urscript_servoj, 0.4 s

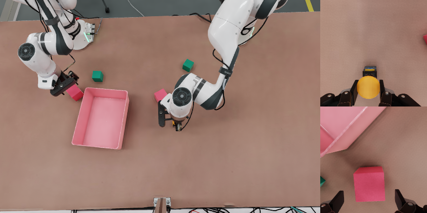R joints -8 -6 14 -157 6 151 -39, 391 -489 93, 0 2 -100, 64 -77 -1, 88. L joints -40 46 4 -80 -3 126 54, 588 96 68, 0 0 -100, -100 -1 0, 39. Camera 849 24 1054, -33 -1 -94, 2 100 -2
servoj([-0.1432, -0.0994, 0.2390, -2.7421, 0.1028, 2.6361, -0.6726]) # right
rq_move(2) # right
servoj([-0.7052, 0.8095, 0.0694, -1.3999, -0.0511, 2.1913, 0.9398]) # left
rq_move(142) # left

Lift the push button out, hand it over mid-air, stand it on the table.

servoj([-0.1494, -0.0893, 0.2430, -2.7400, 0.0774, 2.6369, -0.6604]) # right
rq_move(1) # right
servoj([-0.7084, 0.8138, 0.0729, -1.4004, -0.0471, 2.1944, 0.9356]) # left
rq_move(255) # left
